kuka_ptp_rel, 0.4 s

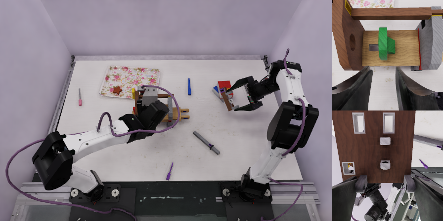R joints -15 108 94 -78 -38 44, 343 -269 183, 15 59 -79, -82 -37 -43, 76. L joints -53 82 56 -19 -44 -35, 299 87 155, 86 2 -50, 2 -100 0, 36. Camera -189 24 952, 53 -1 -85, 0 -100 0

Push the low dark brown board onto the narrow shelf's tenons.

R: PTP_REL {A1 2.80, A2 3.78, A3 -1.58, A4 0.41, A5 -6.58, A6 10.68}
R: GRIP(35.4)
L: PTP_REL {A1 0.00, A2 0.01, A3 0.00, A4 0.00, A5 -0.28, A6 0.00}
L: GRIP(36.0)
